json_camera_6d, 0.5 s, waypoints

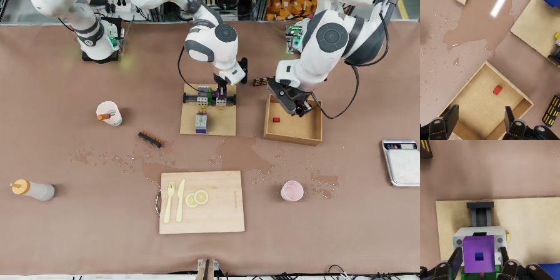R 50 -209 1108, 1 35 94, -5 94 -35, 51. L 280 -120 897, 2 33 94, -52 -80 29, 60. Camera 1056, -1 -34 -94
{"right": {"position": [0.050, -0.209, 1.108], "rotation": [0.999, 0.042, -0.024, -0.048, 0.935, -0.351], "gripper": 0.051}, "left": {"position": [0.280, -0.120, 0.897], "rotation": [-0.853, 0.498, -0.157, -0.522, -0.801, 0.293], "gripper": 0.060}}

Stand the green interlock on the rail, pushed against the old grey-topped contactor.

{"right": {"position": [0.085, -0.211, 1.106], "rotation": [0.994, 0.070, 0.078, -0.039, 0.939, -0.342], "gripper": 0.050}, "left": {"position": [0.342, -0.096, 0.887], "rotation": [-0.777, 0.596, -0.201, -0.629, -0.727, 0.274], "gripper": 0.060}}
